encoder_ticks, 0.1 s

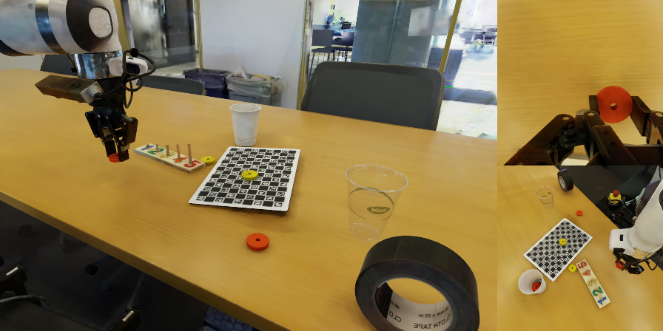R joints 14 10 3 -136 -3 147 27, 482 152 62, -1 -1 -100, 13 99 -1, 37. Camera -9 -370 352, 83 35 -43, 39 -92 1
2207,2164,2086,497,2014,3716,2356,37

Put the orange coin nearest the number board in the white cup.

2203,2162,2085,506,2017,3706,2345,0
